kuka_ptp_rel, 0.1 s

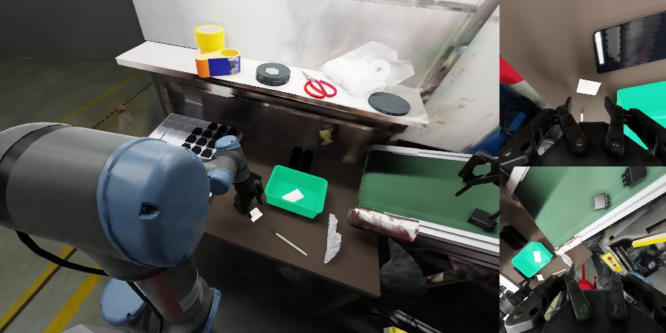R joints -80 -74 -94 -103 90 49, 378 -370 404, 0 0 -100, -65 -76 0, 60. L joints -83 -97 -130 -52 69 -65, 400 116 46, -11 -38 -92, 96 -29 1, 69. Camera -6 20 778, 63 19 -75, 33 -94 3

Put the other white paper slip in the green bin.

R: GRIP(59.9)
L: PTP_REL {A1 -0.34, A2 0.08, A3 -0.07, A4 0.24, A5 0.63, A6 2.76}
L: GRIP(68.5)
